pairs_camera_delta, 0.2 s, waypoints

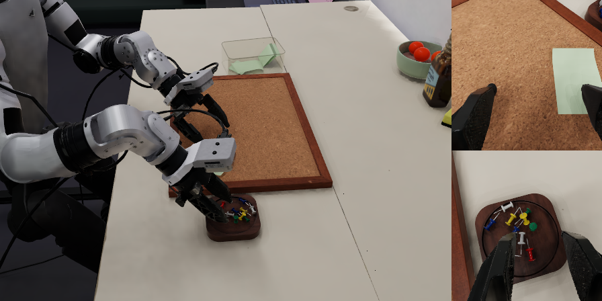R -2 91 671, 66 65 37, -17 62 -77, 39. L -24 -36 828, 68 73 3, -55 53 -64, 73. Camera 549, 0 -77 -64

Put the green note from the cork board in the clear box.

R: position x=-32 y=-21 z=-25 rotation rx=-0.6 ry=+6.0 rz=-1.2 grip=+1 | L: position x=+2 y=+20 z=-29 rotation rx=-0.8 ry=+1.0 rz=-0.3 grip=-1
